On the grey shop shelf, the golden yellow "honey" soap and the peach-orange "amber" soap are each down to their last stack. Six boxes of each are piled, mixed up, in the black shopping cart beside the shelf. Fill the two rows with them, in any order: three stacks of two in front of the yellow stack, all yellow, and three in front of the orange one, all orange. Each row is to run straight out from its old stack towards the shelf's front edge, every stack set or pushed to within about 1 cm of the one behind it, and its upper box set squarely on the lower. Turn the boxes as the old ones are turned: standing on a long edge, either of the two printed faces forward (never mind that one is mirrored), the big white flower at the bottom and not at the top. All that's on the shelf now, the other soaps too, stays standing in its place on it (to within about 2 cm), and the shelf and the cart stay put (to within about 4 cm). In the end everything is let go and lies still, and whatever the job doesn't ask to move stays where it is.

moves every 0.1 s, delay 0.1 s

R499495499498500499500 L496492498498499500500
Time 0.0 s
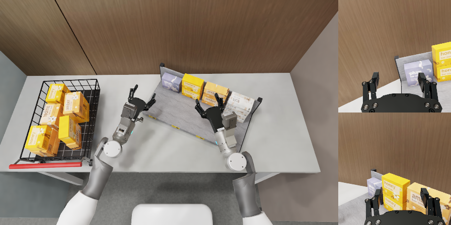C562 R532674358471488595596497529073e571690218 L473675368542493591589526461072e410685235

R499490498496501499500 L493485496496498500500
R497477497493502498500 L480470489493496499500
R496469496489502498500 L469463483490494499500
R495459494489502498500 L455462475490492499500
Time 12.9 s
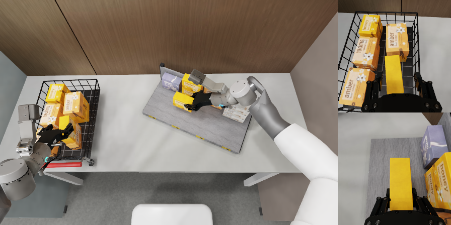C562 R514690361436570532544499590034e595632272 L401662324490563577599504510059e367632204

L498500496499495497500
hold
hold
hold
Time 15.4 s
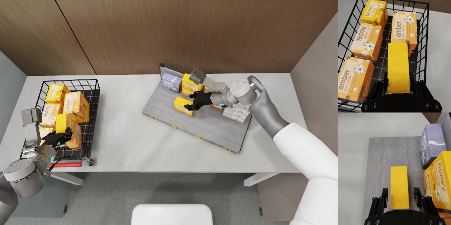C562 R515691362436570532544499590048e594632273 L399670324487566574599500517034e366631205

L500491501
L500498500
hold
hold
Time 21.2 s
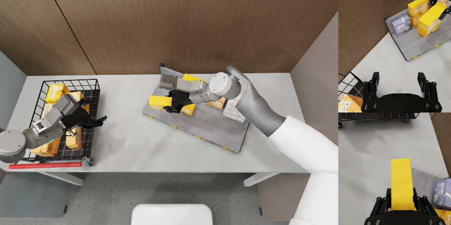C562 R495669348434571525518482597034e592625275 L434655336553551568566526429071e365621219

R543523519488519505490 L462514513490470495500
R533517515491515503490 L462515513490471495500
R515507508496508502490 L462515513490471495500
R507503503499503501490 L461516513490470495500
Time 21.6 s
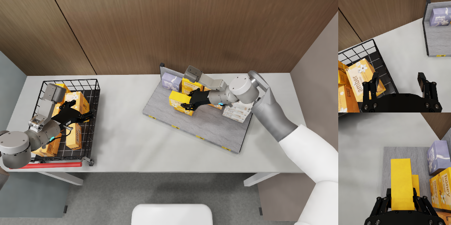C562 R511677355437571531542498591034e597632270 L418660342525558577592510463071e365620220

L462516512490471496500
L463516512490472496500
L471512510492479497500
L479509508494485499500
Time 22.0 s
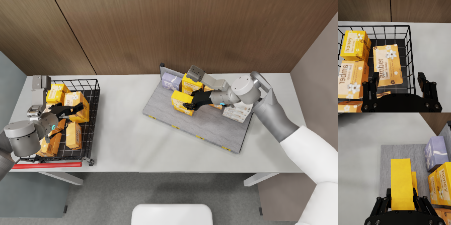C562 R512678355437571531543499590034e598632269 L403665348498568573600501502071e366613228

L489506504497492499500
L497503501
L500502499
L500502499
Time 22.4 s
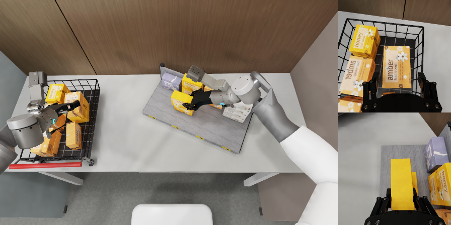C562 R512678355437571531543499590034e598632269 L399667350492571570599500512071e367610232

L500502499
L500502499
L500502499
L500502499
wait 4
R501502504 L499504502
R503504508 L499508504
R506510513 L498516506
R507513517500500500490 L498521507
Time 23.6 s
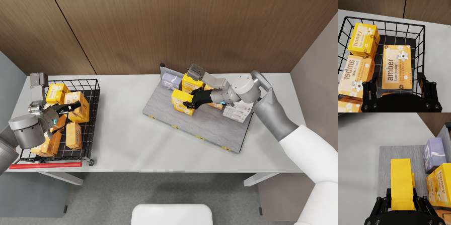C562 R513679357436570531543499590034e597632270 L399669350492571570599499512071e367610233

R506515514 L498524505
R504515508 L499524503499501501500
R502513502 L499520501
R501510500 L499517500
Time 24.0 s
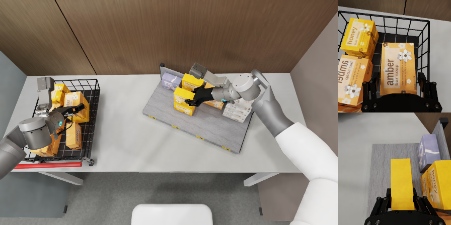C562 R515683362436570532543499590034e595633272 L399678352492571570599500512071e368610236

R500506499500499500517 L500509500500500501460
R500504499500499500517 L500504500500500501460
R500503499500500500515 L500499501500500500460
R501504499 L501498500500500500460
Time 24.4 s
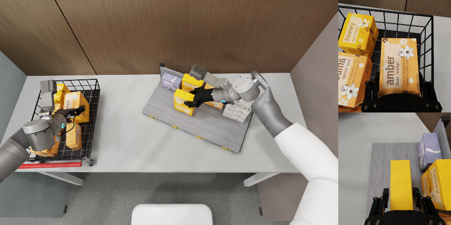C562 R515685362435569532543498590047e594634272 L398681352492571570599500512063e368610237

R501501499 L501498500500501500460
R500497500
R500487500 L500494501
R500478500 L500489501
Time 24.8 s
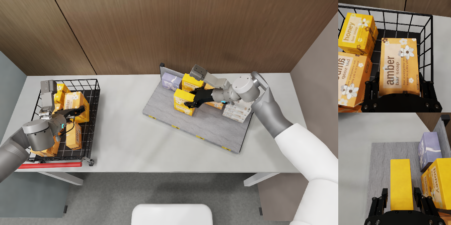C562 R515684362436570532543499590049e595634272 L399681352492571570599500511063e368610237

R500474500 L500479502
R500477500 L501471503
R500487500 L501474503
R500494500 L501480503
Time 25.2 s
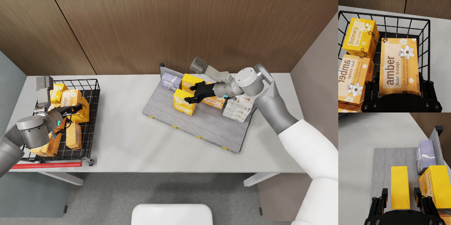C562 R515675362436569532543498590049e595631272 L398675352492572569599500511063e368609236

L501490501
L501494502
L500496501
L500496501
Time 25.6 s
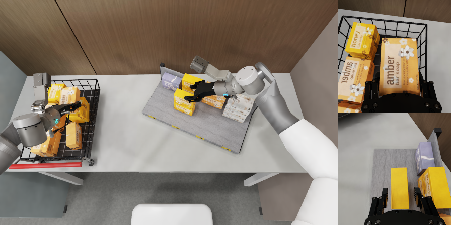C562 R515674362436570532543498590049e595630272 L399672352492571569599500511063e368609235

L500497502
L501497502
L501497501
L501497501
L500497502
L500497502
L500497502
L501497501
L501497501
R498500495501496497500 L500497502
R496500491503493493500 L500497502
R490498484508487487500 L501497502
R486498477510482482500 L500497501
R482502473511478479476 L500497501
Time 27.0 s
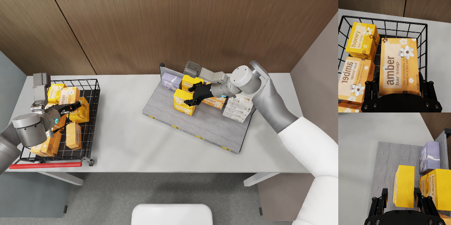C562 R513675358442576529530487595049e594626273 L399672352492571570599500511063e368609235

R482506473512477478476 L501497502
R483514477512477478484 L501497502
R485520482512477478500 L501497502
R489527489512478478500 L500497502
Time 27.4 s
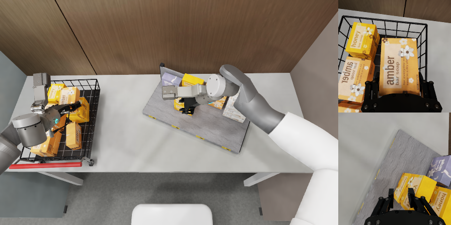C562 R506678349460588527492468594027e589618277 L399672352492571570599500511063e368609235

R493531495512478478500 L500497501
R497533500511478477500 L500497501
R499533503511478477500 L500497501
R502532507511478477500 L500498501
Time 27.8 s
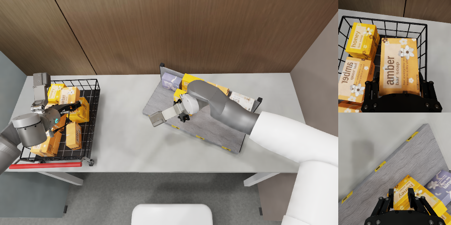C562 R504690348480592532452462579027e580614282 L399672352492571570599500511063e368609235

R504533509511478477500e475502509 L501498501
R505531512511479479500e477505508 L500498501
R506531510510480481500 L500498501
R507524512507486486500 L500498501
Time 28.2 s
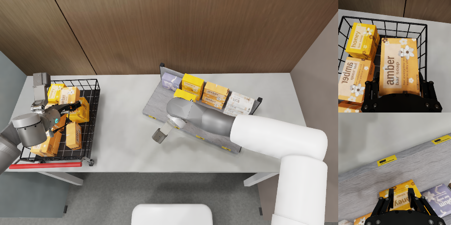C562 R505702353497590544420472553027e570614285 L399672352492571570599500511063e368609235

R507519513504491490500 L500498501
R507510514502496495500 L500498501
R506505511 L500498501
R505501510
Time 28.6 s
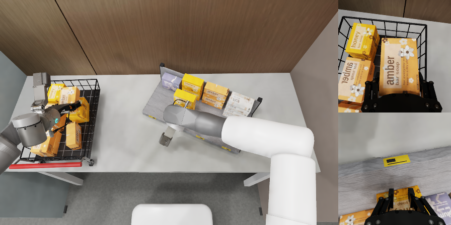C562 R508708358503587549412480542027e565615287 L399672352492571570599500511063e368609235

R503501509
R504501509
R504501508
R504501508
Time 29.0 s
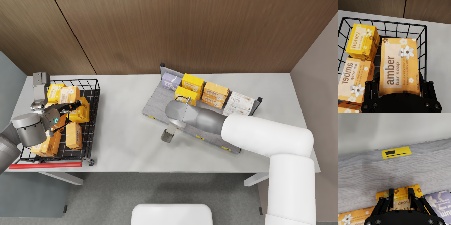C562 R510708361503587549412480542026e565615287 L399671352492571570599500511063e368609235

R504501508
R504501509
R504501509
R504501508
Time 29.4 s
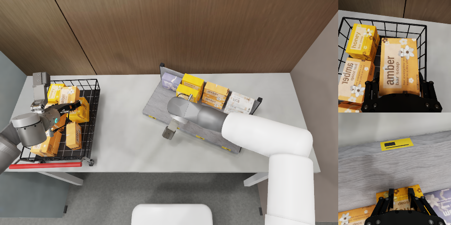C562 R511708364503587549412480542026e564616287 L399671352492571570599500511063e368609235

R504501508
R504501508
R504500509
R504500508
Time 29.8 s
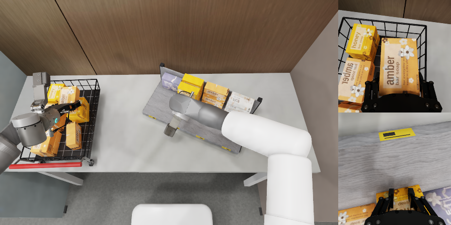C562 R513708367503587549412480542026e564617287 L399671352492571570599500511063e368609235

R503501508
R502501506 L502499499501501501490
R501501504 L504498498502503503490
R497496496499501502500 L513496495504511507490
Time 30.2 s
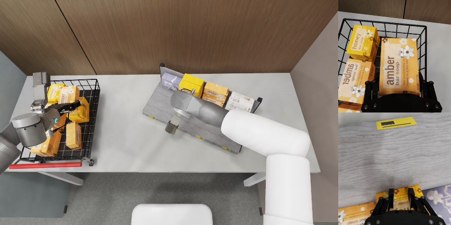C562 R514708370503587549412480542026e563617287 L399671352492570571600502510063e367610234

R493492489497502503500 L520495493506517510490
R486481482491507509500 L527495489508522512490
R481472479486511513500 L530493487510525514490
R478464481483515517500 L530493486510525514490
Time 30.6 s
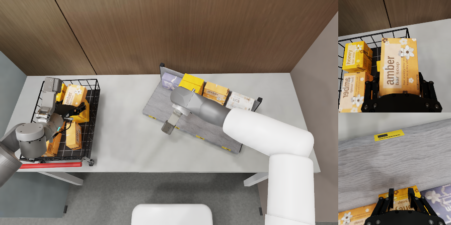C562 R511704364499592540417477551026e564616287 L407667350501561580597519484063e366614228

R477461482481517519500e503498499 L530493487510524514490
R478459483480517520531 L530493487510524514490
R477459482480518520531 L531493487510525514490
R478461482480518520522 L530492487510526515490
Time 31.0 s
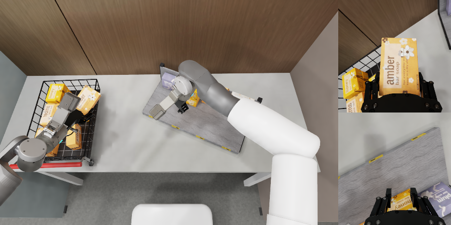C562 R501689355481597515439476575044e566614286 L418664345519550585579544457063e365620220

R478461482479517520506 L530492487510526515490
R479461482479518520500e504495499 L530491487510526515490
R478461482479518520500e508494498 L530491488511526515490
R481462483480517518500 L530491488511526516490
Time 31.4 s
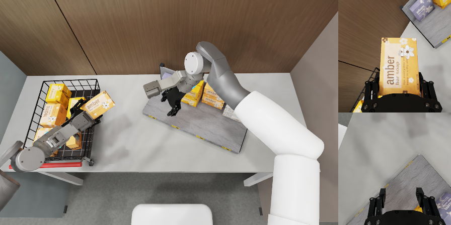C562 R491674346454589494466488593057e568614286 L431660339541543580545567441063e365624216

R481462482479517519500 L529492488511526516490
R479461480479517520500 L530490489511526516490
R478462480479517519500 L529490489511526516490
R479462480480516519500 L529489489511526516490
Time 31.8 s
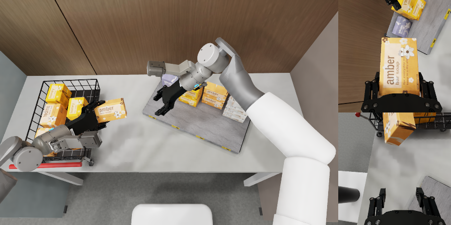C562 R483658339429569485492512599057e574616284 L443656334560543568505583444063e365621219

R480463480481516518500e525518490 L527490490510525515490
R485472484485512514500e520517491 L521492493508519512490
R489481487489508510500 L515494495506514508490
R494490494495504506500 L509497497503507504490
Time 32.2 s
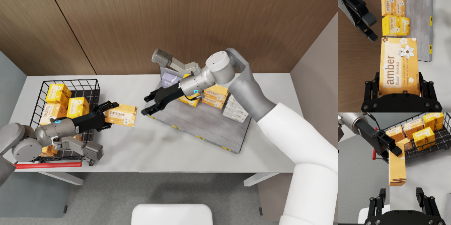C562 R475645332413548487506536593057e582622281 L452653330570547553473587459063e365615225

R499497498 L503499500
hold
hold
hold
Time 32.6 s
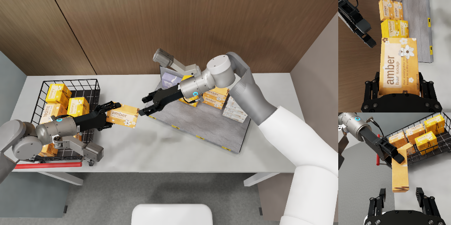C562 R475643331411544488506539592057e583625280 L453653330571548552469587462063e366614227

hold
R496502500
R491505498
R482511495501500501500
R477514493
R475515493
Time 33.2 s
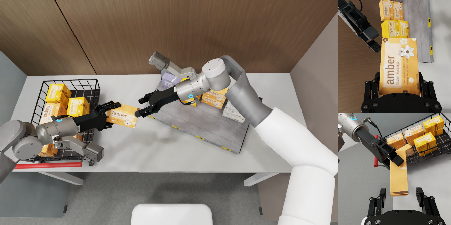C562 R470646331411544489507537593057e582627281 L453652330571548552469587462063e366614227

R476512494
R482508496
R489505498
R496502500500501501460
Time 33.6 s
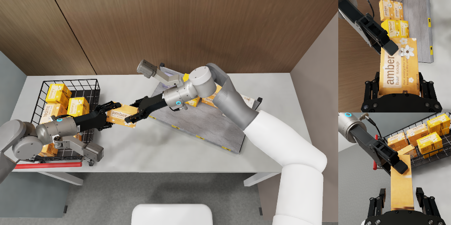C562 R462651329411544489506537593057e578630282 L453652330571548552469587462063e366614227

R499500500500500501460
R501499500500500500460
R501499500500500500465
R500499500500500500466
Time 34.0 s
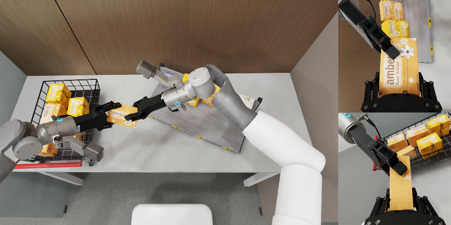C562 R461651329411543489507537593034e577631282 L453652330571548551469587462063e366614227

R500499500500500500466
L499500499500500500514
L499500499500500500511
L499500499500500500509
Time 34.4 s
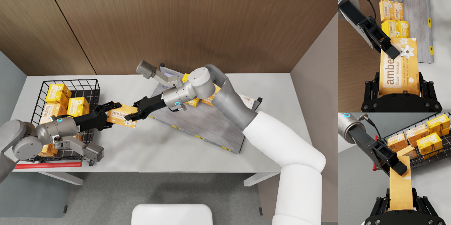C562 R461651329411543489507537593034e578630282 L453652330571548551469587462066e366614227

hold
R501500500 L496497497
L492494494
R511506502502501498490 L482489489500498499500
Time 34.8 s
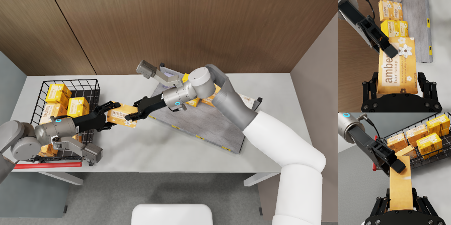C562 R462651329411543489507537593034e578630282 L452652329571548551469587462071e365616225

R521511504503503497490 L474486484499496497500
R539521509504505495490 L466492486496489492500
R551528510506506493490 L462498488493483489500
R558533512506507491490 L459508491489478486500
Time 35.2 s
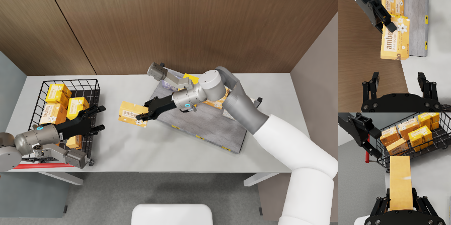C562 R473657331413549496513532594034e586631278 L441650324568546556479586454072e365626213

R559532511506507491490e534507475 L459512494488475484500
R560533511507507491490e531508474 L459517494488473483500
R559531510506507492490 L459517493488473483500e519533467
R559531511506507492490 L459517493487474484500e519529472
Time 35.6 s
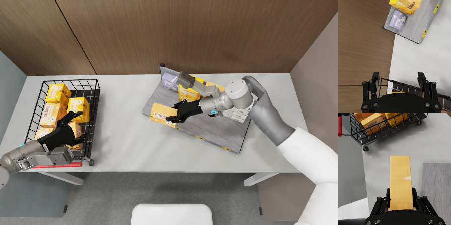C562 R498670336420560510527520594034e599632268 L424655321555544571517577439071e370640198

R559533511506507492490 L460516494487474483500
R560534510506507491490 L459516494488474483500
R559533510506507491490 L459516494488474484500
R549527509505506493490 L459517493487474484500
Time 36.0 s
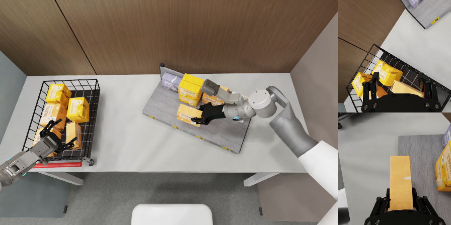C562 R522682341430567524538507592034e608632258 L407662319537548580557556440071e376649189

R539523507504505494490 L459517493487474484500
R522513504502503497490e505506490 L458516494488474484500
R511507501e502506494 L457516495488473484500
R502501500 L458516495488473484500
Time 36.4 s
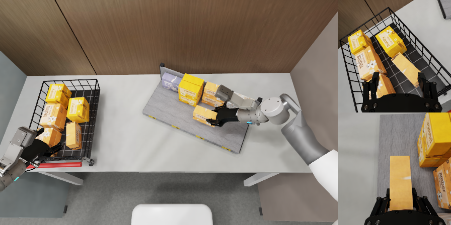C562 R535690343436571531544499590034e612633252 L391669317518557580587529459072e379653188

L459516495488474484500
L465513496490478486500
L471510497492482489500
L483506499495489493500
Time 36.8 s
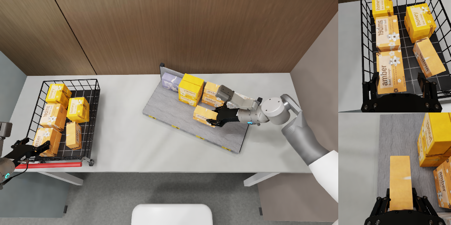C562 R536690343436570531544500590034e612633252 L375675315504568573599505489071e380658193

L492503500498495496500e494492501
L496502499
L497502499
hold
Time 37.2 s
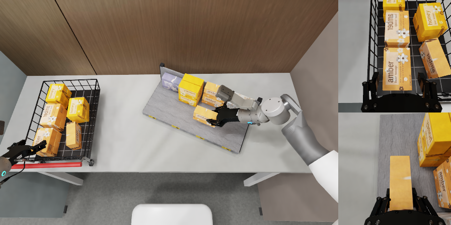C562 R536690343436570531544500590034e612633252 L372676315503570571600500496071e379658195

hold
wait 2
R500504502 L500504502
R501509504501500499490 L500508504
R502517506 L500516507
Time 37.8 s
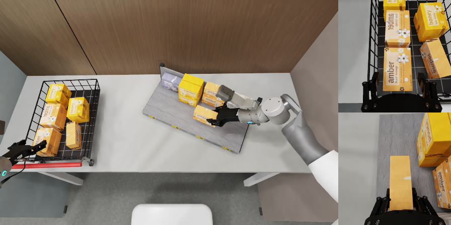C562 R536691344436570532544499590034e611634253 L372677315503570571600500496072e379658194

R502523508 L500522508e494489497
R502524506 L501524505e493486494
R502521504 L500526500
R501515502 L500523499
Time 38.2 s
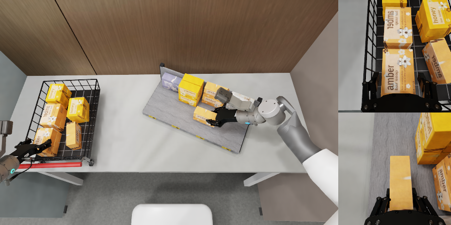C562 R537698347436570532544498590034e609636254 L372684319503570572600500496072e378655194

R501511501 L500518499
R500506500500500500517 L500511498499500500460e496490497
R500504500500500500517 L499505498499500500460e494488497
R500503500500500500515 L499502498499500501460
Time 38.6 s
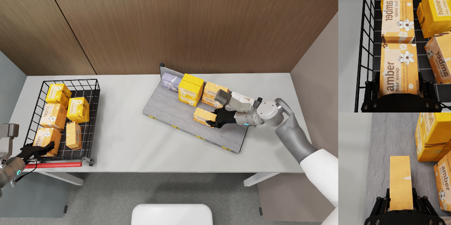C562 R537701347436570532544499590040e609637255 L373690319503570571600500496062e377654192

R500503500 L499501499499499501460
R500500499 L499500499499500500460
R500497499 Le496490499
R500487499 L499496499e495488498
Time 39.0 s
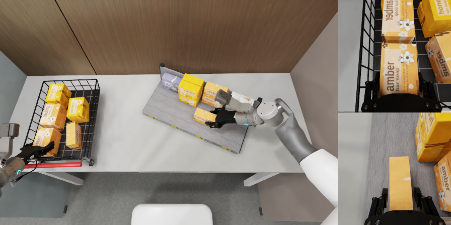C562 R537702347436570532544499590049e609637255 L373690318503571571600500496062e376652192

R500478500 L499492499
R499475501 L499479500
R499477500 L500468501
R499486500 L499467502
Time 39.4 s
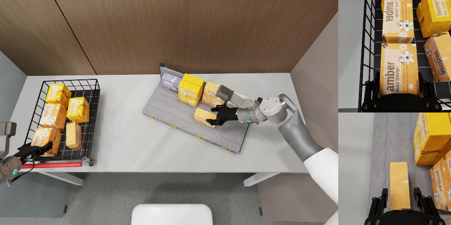C562 R537694347437570532544499590049e610635255 L373685318503572569600499496062e375649193

R500493500 L499473502e494486501
L500486501e495486499
L499495500
hold
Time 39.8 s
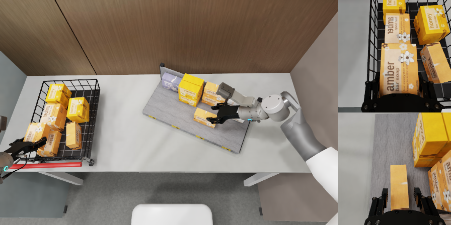C562 R537691347437570532544498590049e610634254 L372677318503571570600500496062e373645193

hold
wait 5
R492495498498499501500 L507498502502504503490
R484488497497497503500 L514496503504508505490
R467475495494495506500 L529492505507516508490
